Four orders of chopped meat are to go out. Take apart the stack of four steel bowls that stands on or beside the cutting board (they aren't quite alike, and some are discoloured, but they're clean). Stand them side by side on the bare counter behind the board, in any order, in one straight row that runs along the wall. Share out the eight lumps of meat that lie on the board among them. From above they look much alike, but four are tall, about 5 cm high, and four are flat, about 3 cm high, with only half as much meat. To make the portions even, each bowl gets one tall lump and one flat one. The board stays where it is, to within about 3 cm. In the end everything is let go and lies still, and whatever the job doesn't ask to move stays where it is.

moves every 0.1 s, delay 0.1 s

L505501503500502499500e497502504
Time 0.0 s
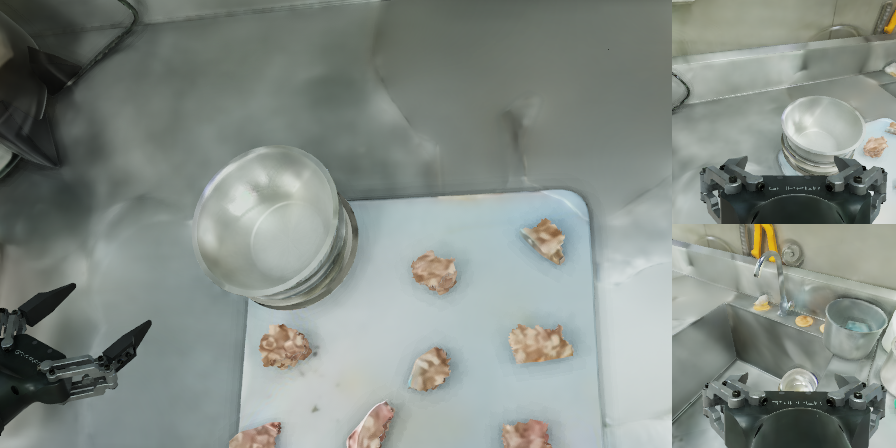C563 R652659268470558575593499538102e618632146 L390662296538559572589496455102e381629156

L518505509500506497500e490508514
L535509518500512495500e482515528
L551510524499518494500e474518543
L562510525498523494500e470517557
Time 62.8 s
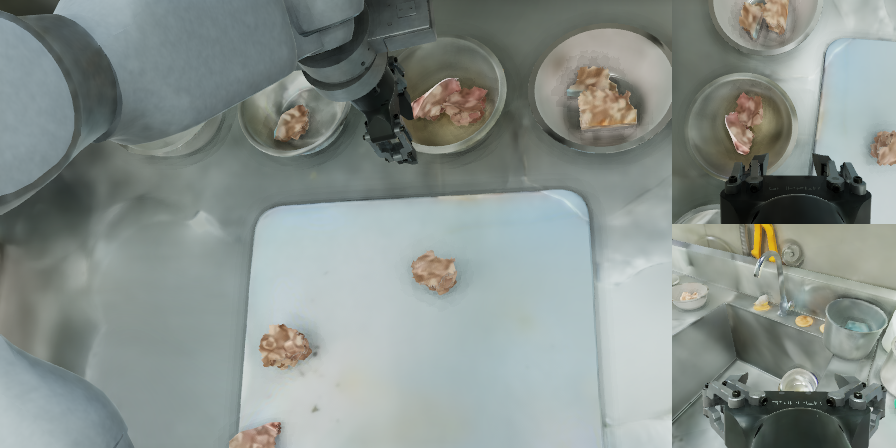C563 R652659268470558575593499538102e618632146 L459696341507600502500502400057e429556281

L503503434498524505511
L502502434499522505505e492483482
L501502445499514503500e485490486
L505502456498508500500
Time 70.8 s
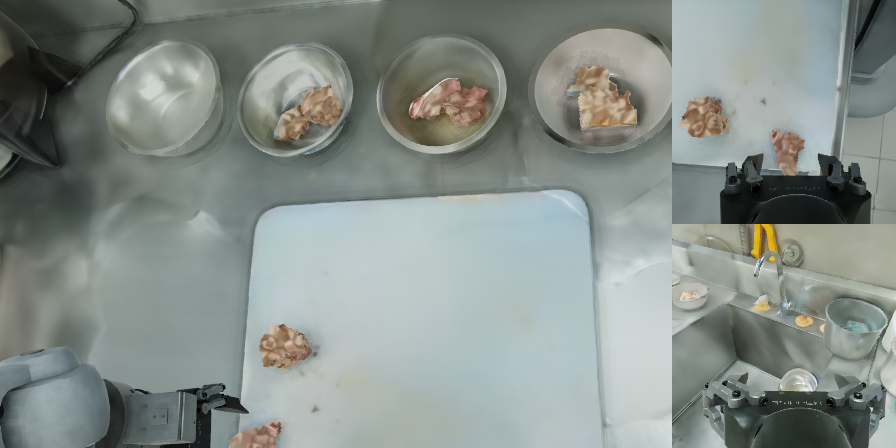C563 R652659268470558575593499538102e618632146 L406709263514599499502499400067e382549230

L501513504501500500460
L499505504501500500460
L498500505501500500460
L499500503501500500463
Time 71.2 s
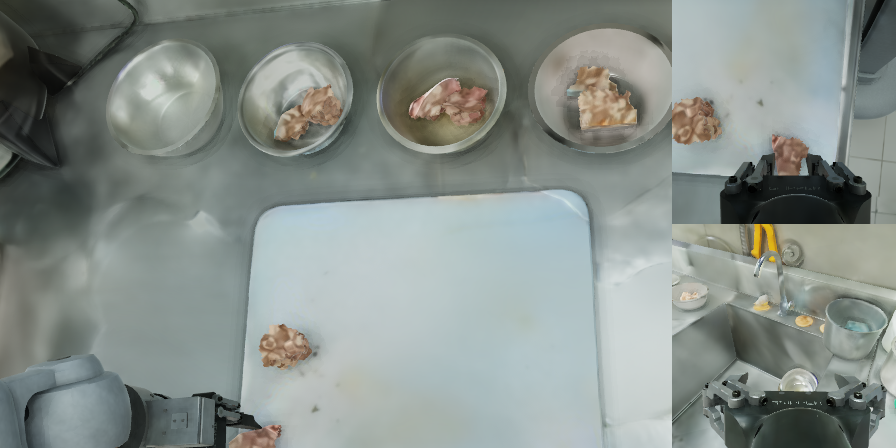C563 R652659268470558575593499538102e618632146 L407714263514599499502499400035e378555233

L499500503501500500468
L499500503501500500468
L498478504500500500469
L498457506
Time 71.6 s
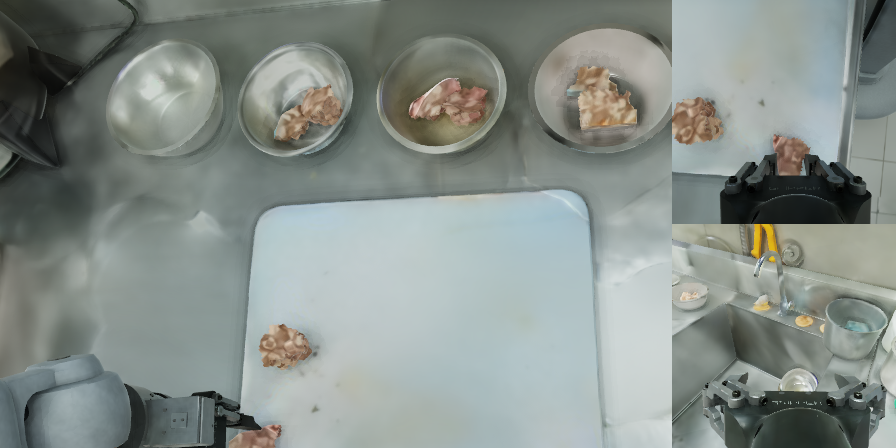C563 R652659268470558575593499538102e618632146 L407712264514599499502499400032e379553232

L495457514
L496467519
L496482516
L496493509
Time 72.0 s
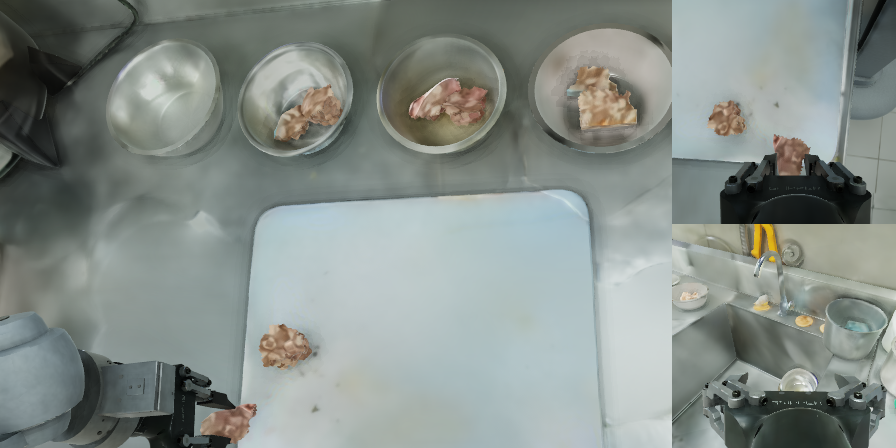C563 R652659268470558575593499538102e618632146 L405698269514599499502499400032e387543226

hold
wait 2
L494495517501501501490
L488489534501503502490
L482487554502504504490
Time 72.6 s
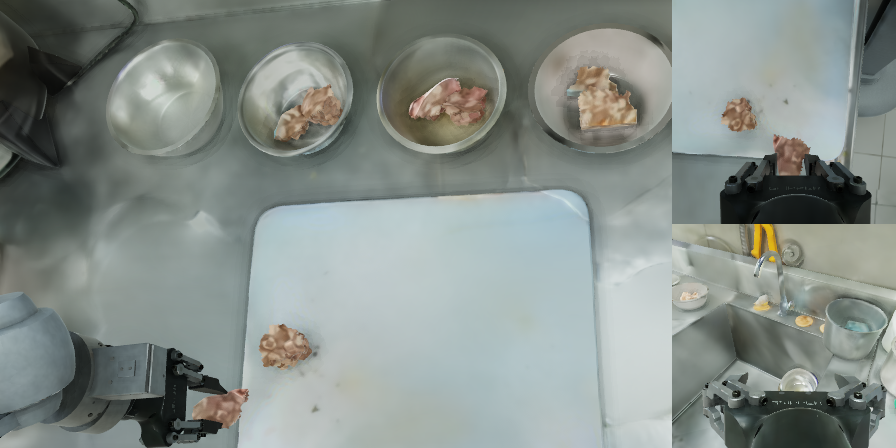C563 R652659268470558575593499538102e618632146 L404695274513599499501499400032e388543227

L479488563502505505490
L477492567502506506490
L476494567502507506490
L477497567502507506490
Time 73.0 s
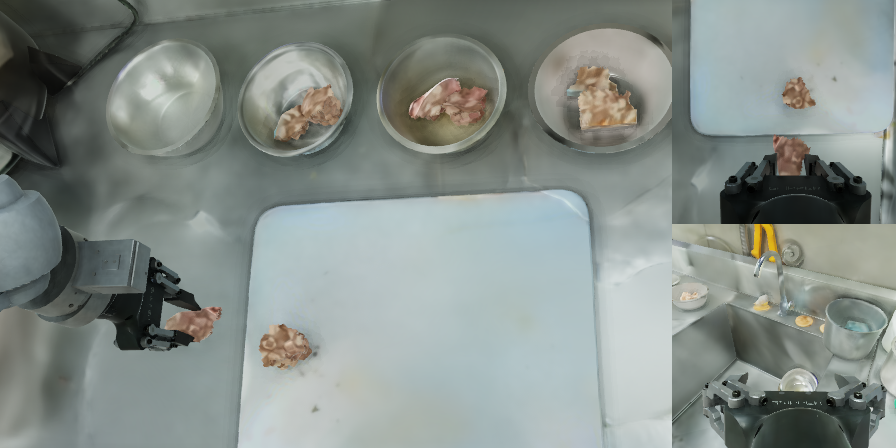C563 R652659268470558575593499538102e618632146 L396691297506600500492500400032e387547238

L477498568502507506490
L478499567502507506490
L476499568502507507490e510521541
L476498568502507507490e513523542
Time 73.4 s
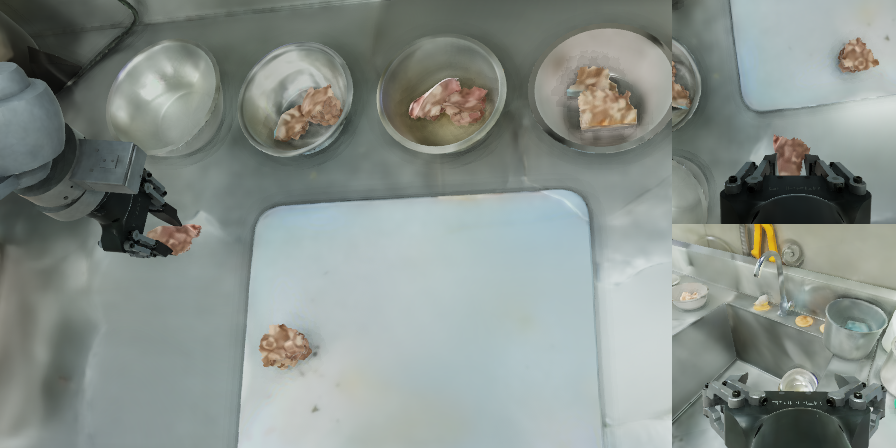C563 R652659268470558575593499538102e618632146 L388691323498600501481500402032e390555255

L477498568503507506490
L476498568503507506490
L476499568502506506490
L476508566502505506490
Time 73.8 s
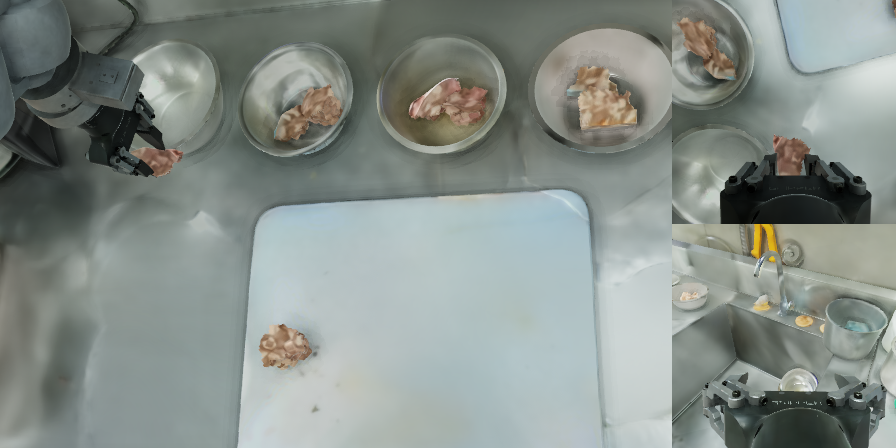C563 R652659268470558575593499538102e618632146 L380692349490599503470500404032e397566272

L476516565502505506490
L479532546502503504490
L483542533503502503490
L489538515
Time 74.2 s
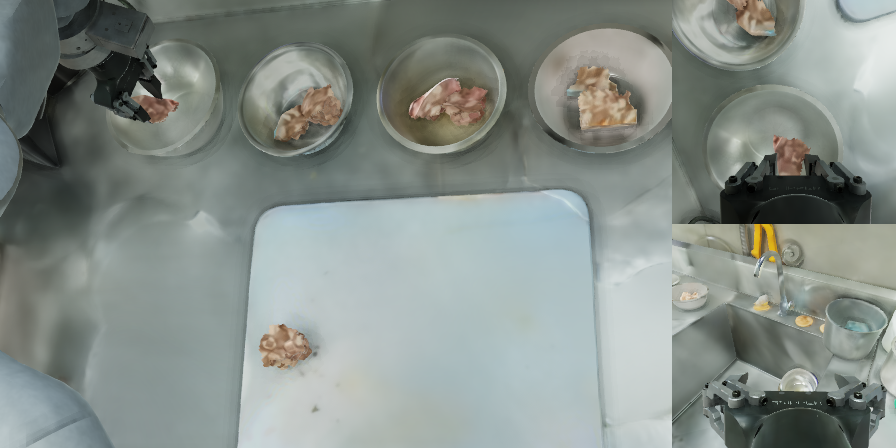C563 R652659268470558575593499538102e618632146 L372702370485599505464500407032e405584287

L496528506
L499512505501500500516
L501505502500500500516
L501500502500500500514
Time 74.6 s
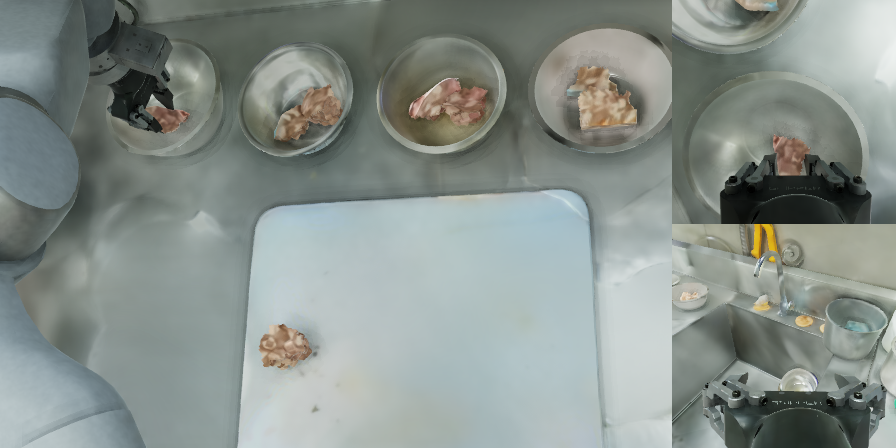C563 R652659268470558575593499538102e618632146 L370712372483598506464500407038e406594291

L501500501500500500505
hold
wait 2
L505480497
L509460494
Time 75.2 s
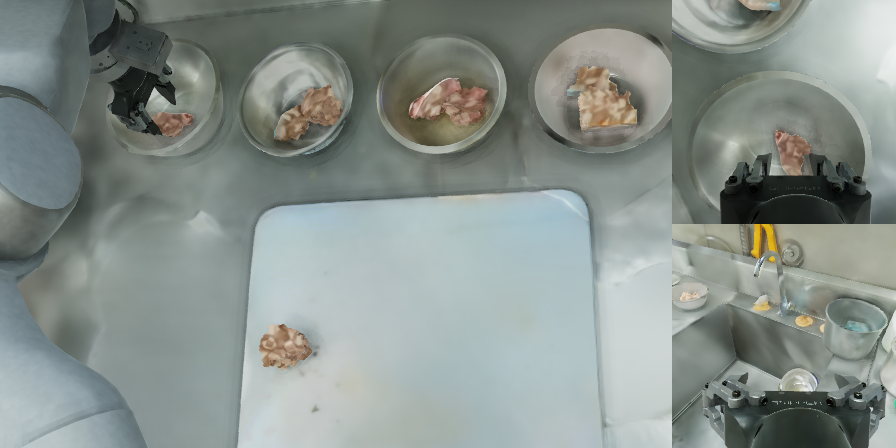C563 R652659268470558575593499538102e618632146 L371711372484598506464500407047e406592290

L519454476500499499500
L527463454499498499500
L535483437498498498506
L539497430498498498506
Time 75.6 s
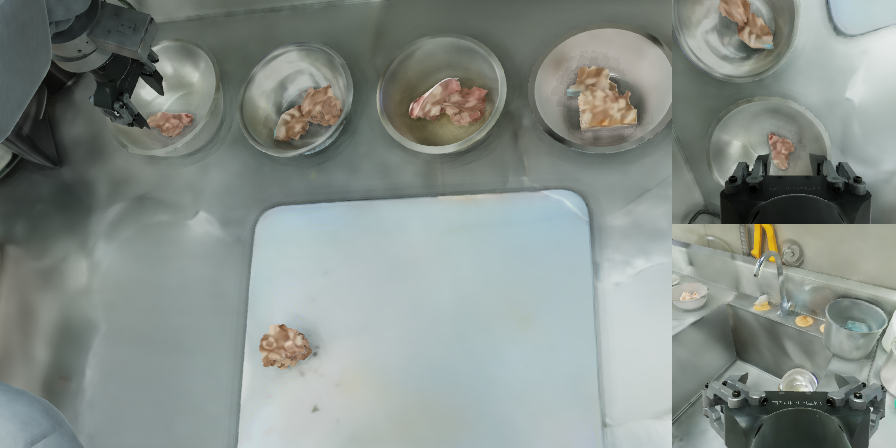C563 R652659268470558575593499538102e618632146 L378693363483598508466502406048e403572280

L538505426497498498514
L538505427497498498511
L537505428497498499517
L537504429498497499512
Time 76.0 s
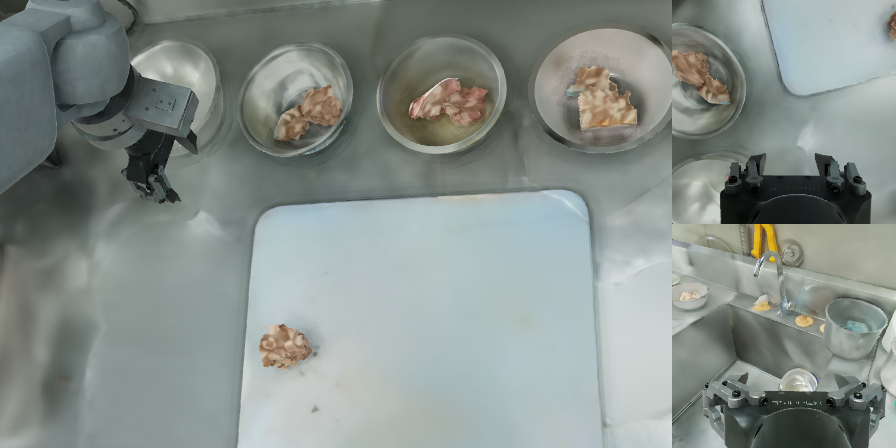C563 R652659268470558575593499538102e618632146 L392692337484599506470501405062e399556266

L538505429498497498515
L537505430498498498510
L536508430498499499506
L537510431498499499500
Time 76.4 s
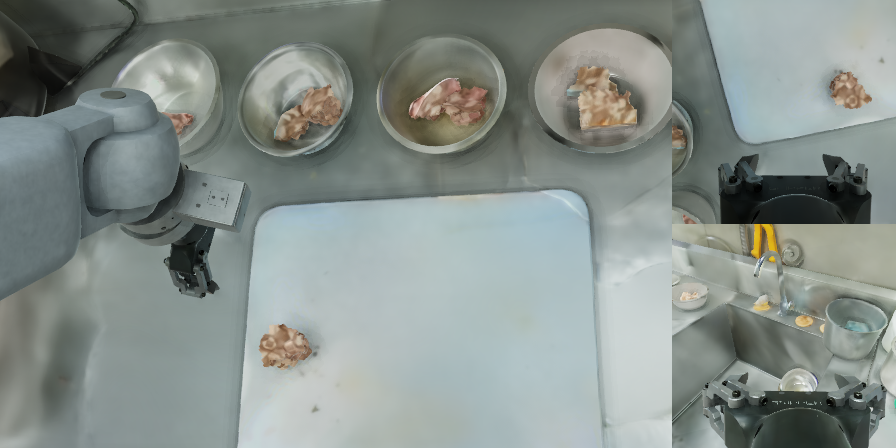C563 R652659268470558575593499538102e618632146 L406693311485599505475501403078e397548255

L531511442
L524510454498500499500
L513506475
L506502491
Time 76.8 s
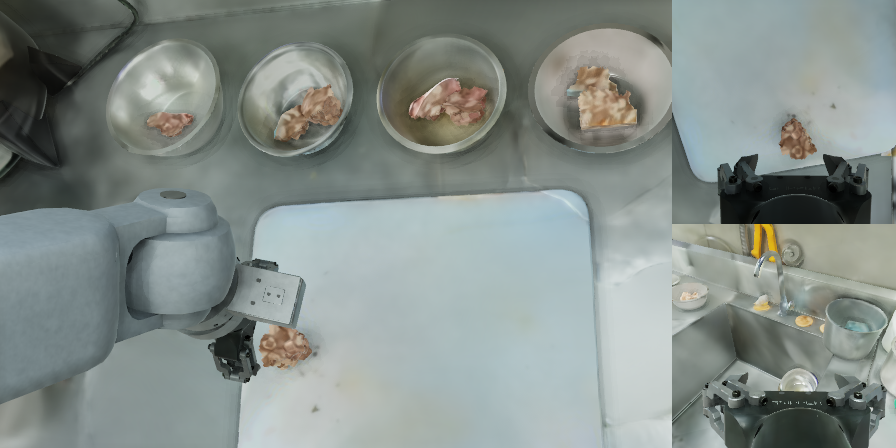C563 R652659268470558575593499538102e618632146 L417697291486599503476499403079e396546251

hold
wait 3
L498513501501494500500
L495526501500488500500
L494530499499490500500
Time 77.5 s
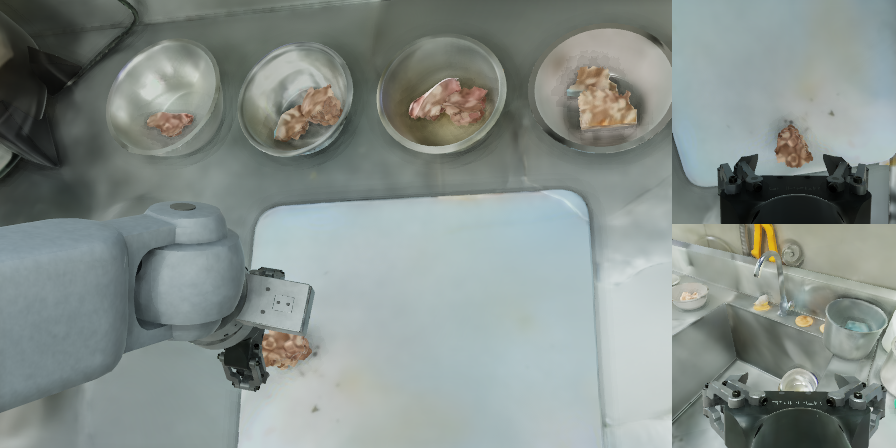C563 R652659268470558575593499538102e618632146 L417701290486599502482500402079e395548253

L494526503500494500500e508512524
L496521502500498500484e515505522
L494517501500500501484
L496510499500500500460
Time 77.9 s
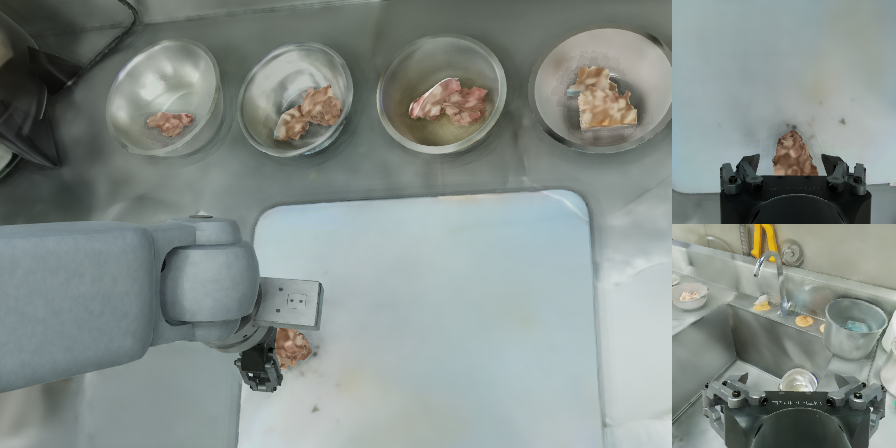C563 R652659268470558575593499538102e618632146 L416710291486599502489500401071e396554262

L498504499500500500460e511497507
L498501500500500500460e512495506
L497500500499500501462
L497480501500499500463
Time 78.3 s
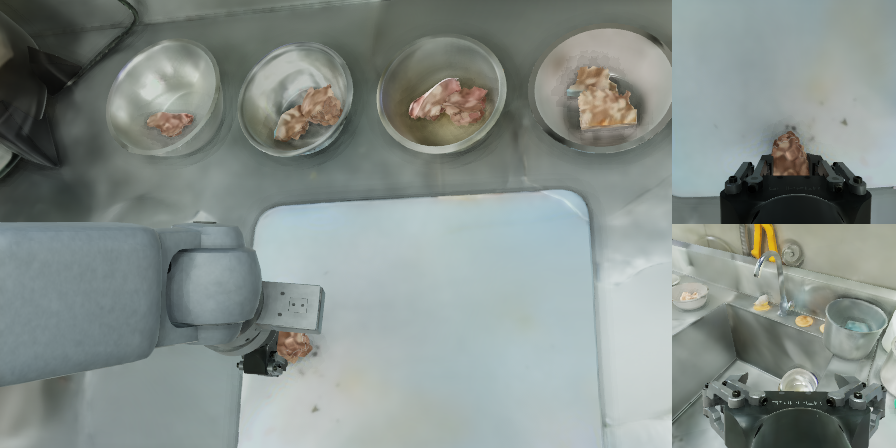C563 R652659268470558575593499538102e618632146 L415712291487599502489500401038e399553263

L497460503500500500463
L494459513
L490469519
L491484515e509490494
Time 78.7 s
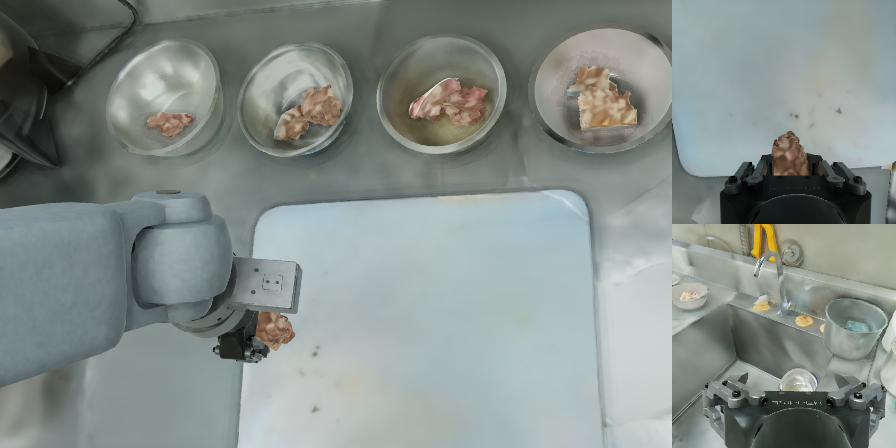C563 R652659268470558575593499538102e618632146 L414699293487599501489499401038e401545255

L496494508e507495500
hold
hold
hold
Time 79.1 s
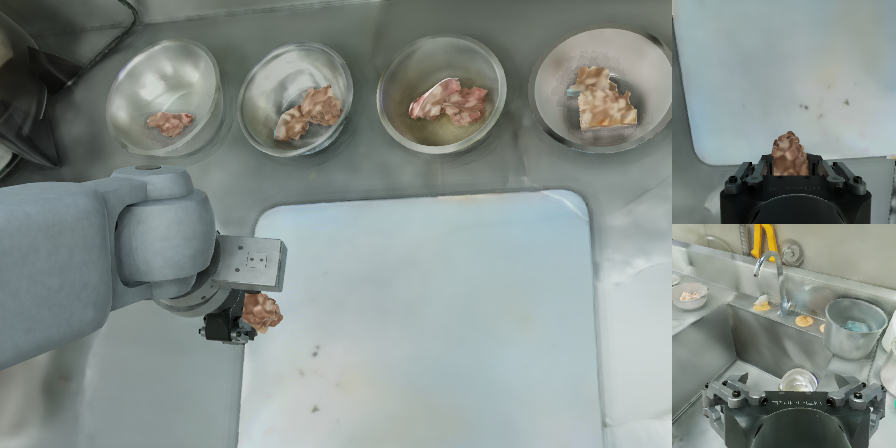C563 R652659268470558575593499538102e618632146 L412696296487599502489500401038e402543254

hold
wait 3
L492493518500499501490
L485485536
L479481558502499503490
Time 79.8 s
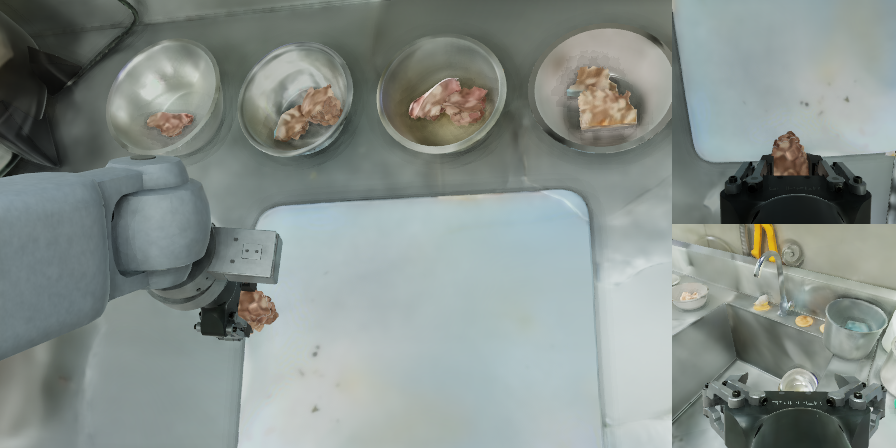C563 R652659268470558575593499538102e618632146 L410695299486599500490498401037e404543255

L477482566502498504490
L476487571502498504490
L475491573502498503490
L475495572501497504490
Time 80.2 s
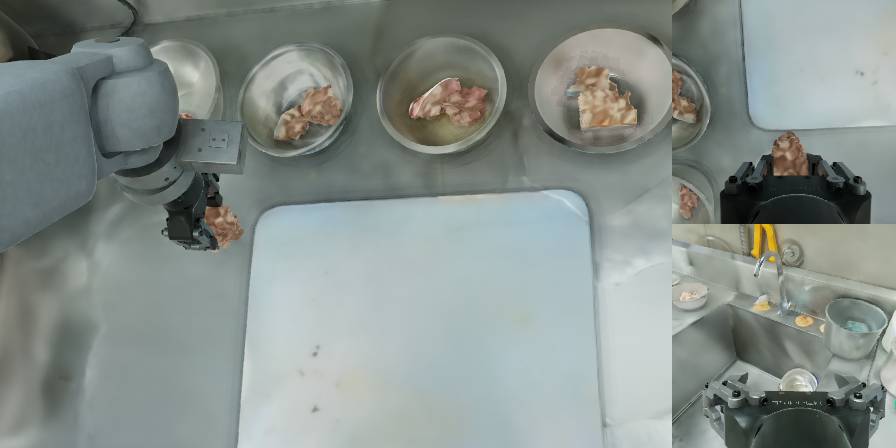C563 R652659268470558575593499538102e618632146 L401690324482598500492499400037e408548264

L475496573502497504490
L477497574502498504490
L475497573502497504490
L475505572502498503490
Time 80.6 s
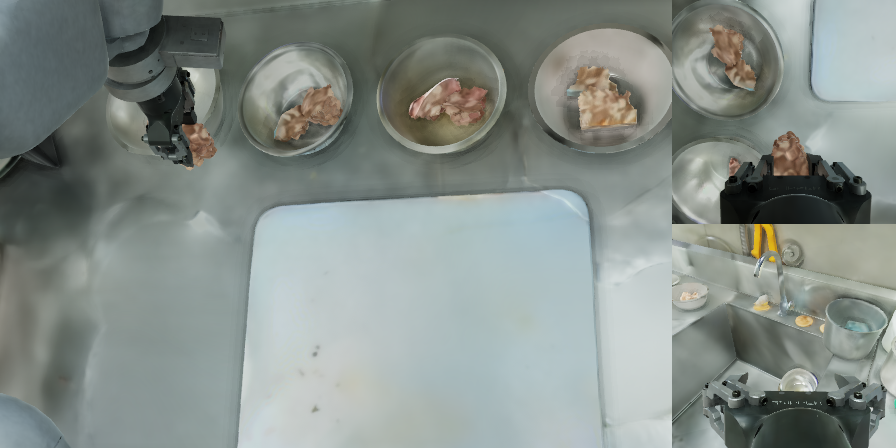C563 R652659268470558575593499538102e618632146 L392690351476597499495498400037e414562280

L474512570503498503490
L476530552502498503490
L481543538502499502490
L487540518
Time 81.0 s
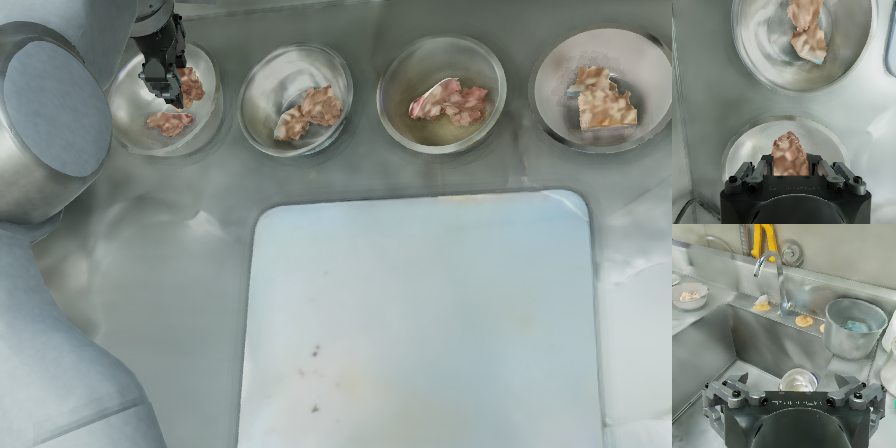C563 R652659268470558575593499538102e618632146 L383700373473596499497499400037e419585293

L492529508
L498511506502499500516
L500504502501499500516
L501500502501500500514
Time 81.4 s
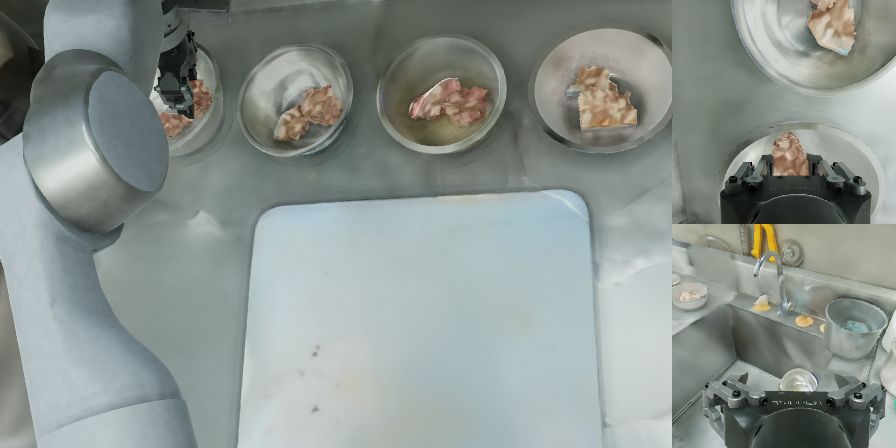C563 R652659268470558575593499538102e618632146 L380711376472596500498499400043e420599296

L501500501500500500505
hold
hold
hold
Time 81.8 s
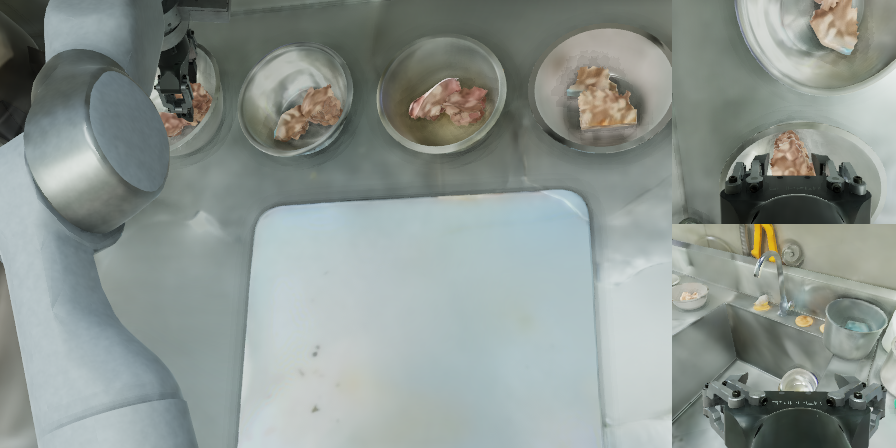C563 R652659268470558575593499538102e618632146 L380710376472596500498500400052e420597296

hold
L506480499
L512459498
L515448482500501496500
L516451461499502492500
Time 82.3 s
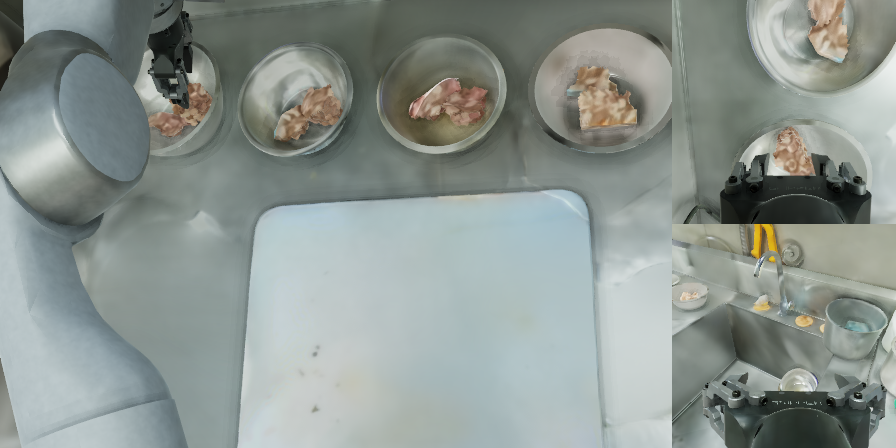C563 R652659268470558575593499538102e618632146 L384699376473596501498501400052e419588293

L510470438498502489508
L509485428498502488508
L508497418496502487520
L509500420496503487516
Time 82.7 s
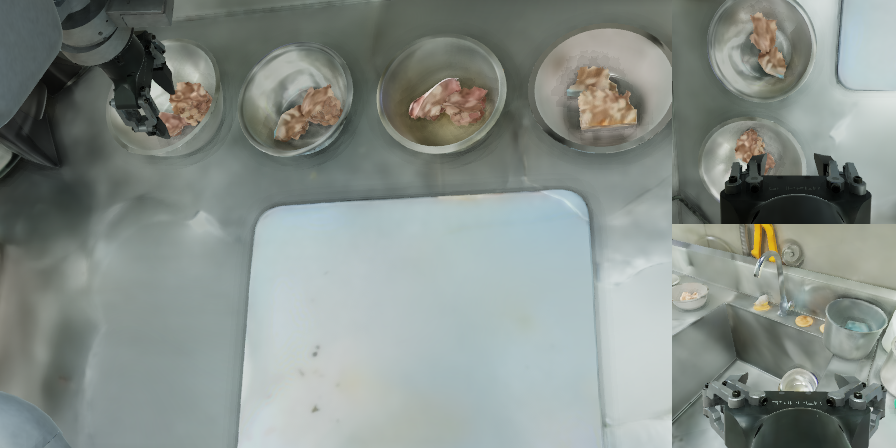C563 R652659268470558575593499538102e618632146 L387685351490599501495501400063e404561273

L509499423497503486525
L508499423498503486517
L507498424498502488524
L509497425498502488516
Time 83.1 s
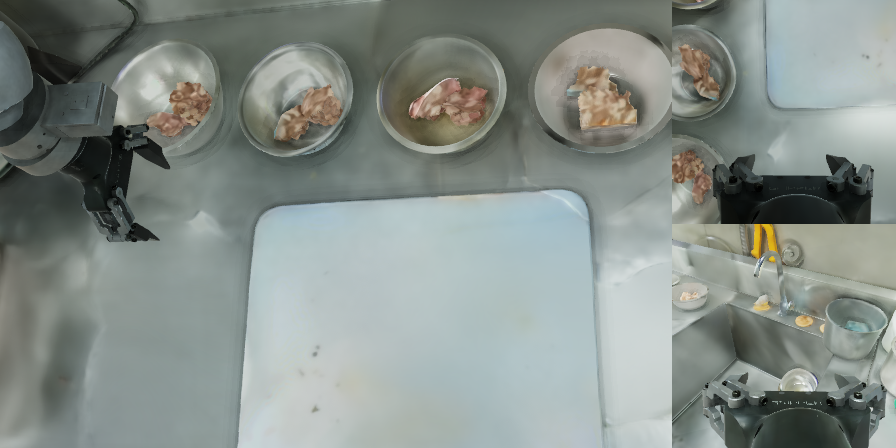C563 R652659268470558575593499538102e618632146 L389684325506600500491500400088e391553253

L508498439499502491510
L506500450499501494500
L505500473499501497500
L502501490
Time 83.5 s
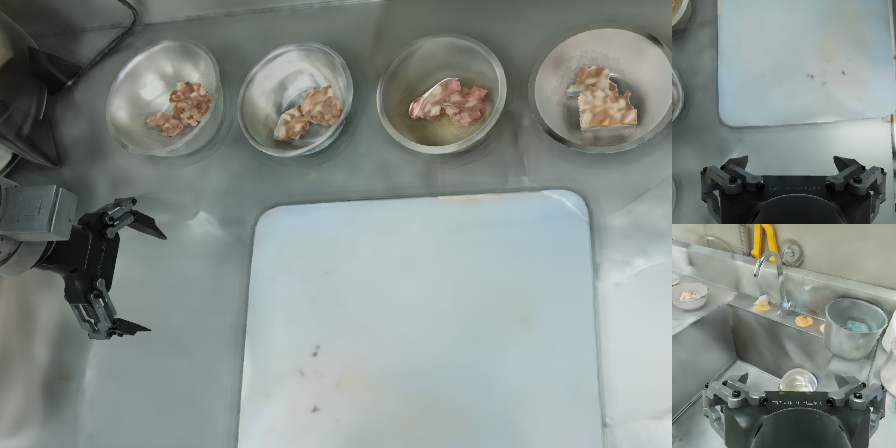C563 R652659268470558575593499538102e618632146 L391682302517599498489500401101e384549235

hold
hold
hold
hold
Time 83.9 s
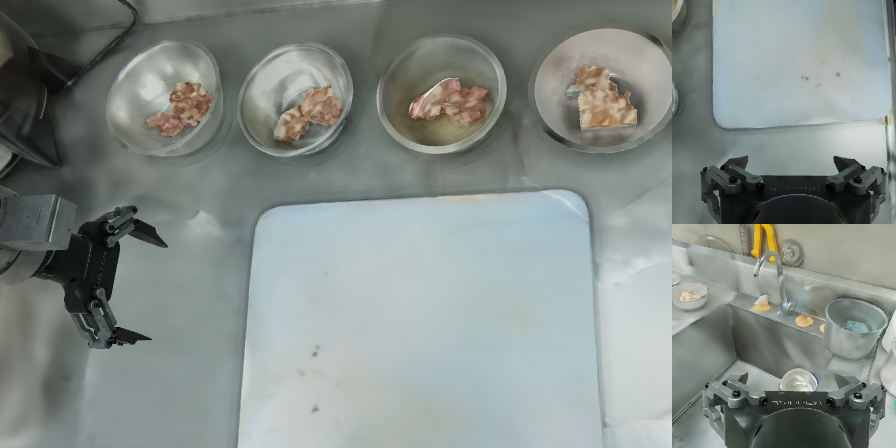C563 R652659268470558575593499538102e618632146 L391682301517599498489500401101e384549234

hold
hold
hold
hold
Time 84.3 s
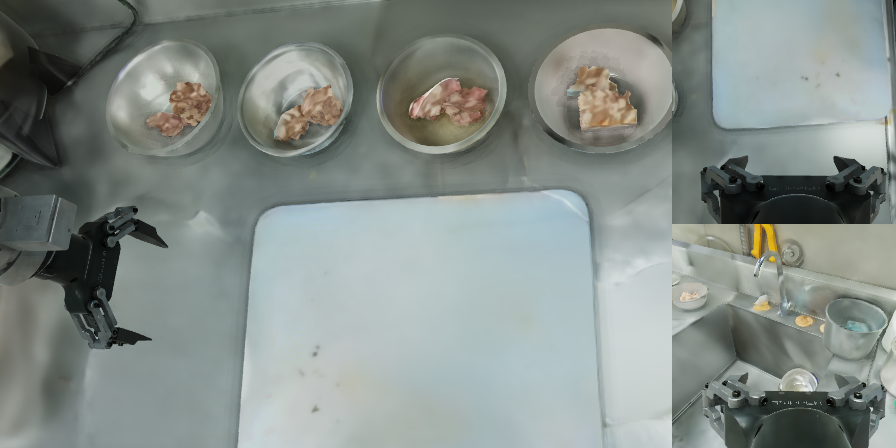C563 R652659268470558575593499538102e618632146 L391682301517598498489500401101e384549234

hold
hold
hold
hold
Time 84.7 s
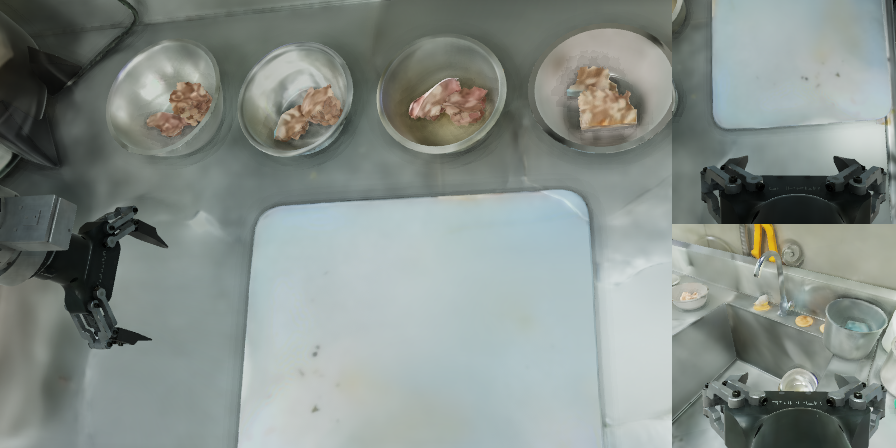C563 R652659268470558575593499538102e618632146 L391683301517598498489500401101e384549234

done
